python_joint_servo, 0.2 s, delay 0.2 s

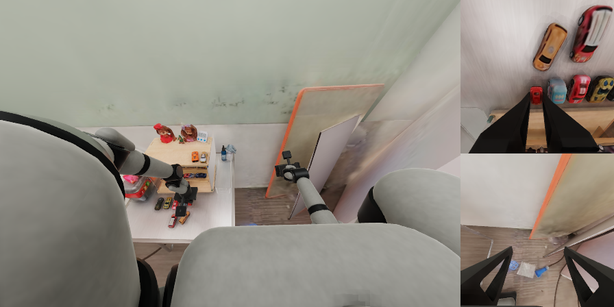R joints 7 15 1 -97 0 41 0, 580 -292 64, 72 -15 -68, 0 -98 22, 89. L joints -61 34 -109 -63 -61 -29 -13, 387 269 37, -1 1 -100, 1 100 1, 20. Torso joints 650. Base. Camera 67 61 693, 72 -1 -69, -2 -100 0
right.servo_j([0.117, 0.260, 0.017, -1.700, 0.005, 0.710, 0.008])
right.gripper.move(0.089)
left.servo_j([-1.072, 0.601, -1.898, -1.098, -1.063, -0.501, -0.231])
left.gripper.move(0.020)
torso.move(0.650)
base.move(0.000, 0.000, 0.000)

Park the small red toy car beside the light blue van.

left.servo_j([-1.017, 0.570, -1.882, -1.031, -1.088, -0.492, -0.208])
left.gripper.move(0.015)
base.move(0.000, 0.000, 0.001)
